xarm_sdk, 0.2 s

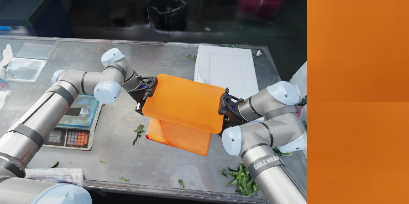R 366 -261 247, 11 41 -90, 96 -29 -1, 53. L 443 1 249, -14 -44 -88, -96 28 1, 52. Camera 2 -32 956, 56 4 -83, 3 -100 -3
right.set_servo_cartesian([365.8, -261.0, 246.9, -179.4, -25.4, 73.1])
right.set_gripper_position(511)
left.set_servo_cartesian([443.0, 0.8, 249.1, 179.3, -27.8, -106.0])
left.set_gripper_position(508)

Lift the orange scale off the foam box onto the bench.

right.set_servo_cartesian([365.4, -237.2, 252.6, -179.8, -26.2, 73.4])
right.set_gripper_position(512)
left.set_servo_cartesian([439.0, 18.6, 252.2, 179.7, -28.2, -106.4])
left.set_gripper_position(509)
